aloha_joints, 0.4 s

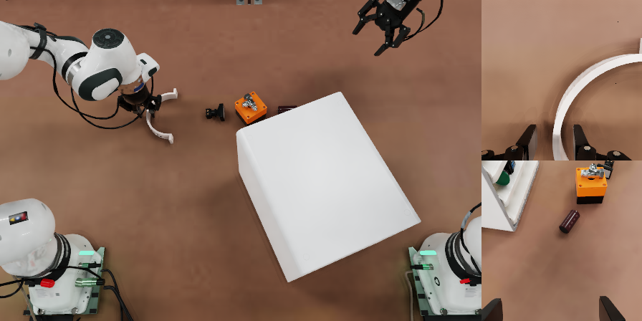R joints 4 26 4 -96 30 103 -127, 576 -322 207, -31 48 -82, 84 55 0, 89. L joints 21 26 -40 -135 36 150 -48, 464 347 28, 1 0 -100, 2 -100 0, 37. Camera -112 18 1019, 38 2 -93, 0 -100 -2
[0.365, 0.452, -0.691, -2.361, 0.625, 2.621, -0.843, 0.41, 0.066, 0.449, 0.066, -1.670, 0.519, 1.805, -2.217, 1.00]

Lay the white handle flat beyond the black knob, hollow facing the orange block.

[0.542, 0.256, -0.892, -2.403, 0.358, 2.519, -0.632, 0.53, 0.066, 0.449, 0.066, -1.670, 0.519, 1.805, -2.217, 1.00]
